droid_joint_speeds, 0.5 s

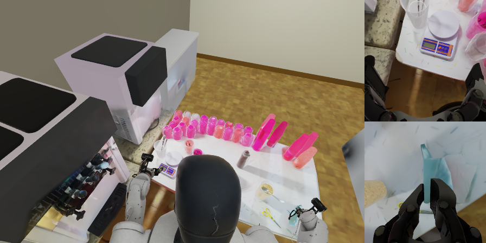R joints -118 -53 137 -95 -26 24 49, 239 -686 136, 45 -37 -81, -82 -54 -21, 8. L joints 89 -84 -94 -127 77 -7 -65, 455 247 271, 80 -12 -59, -16 -99 -1, 121. Camera -77 49 1285, 68 1 -73, 3 -100 1

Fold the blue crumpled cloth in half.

[0.03, -0.01, -0.06, -0.02, -0.02, 0.05, -0.02, 1.00, 0.00, 0.00, 0.00, 0.00, 0.00, 0.00, 0.00, 0.00]
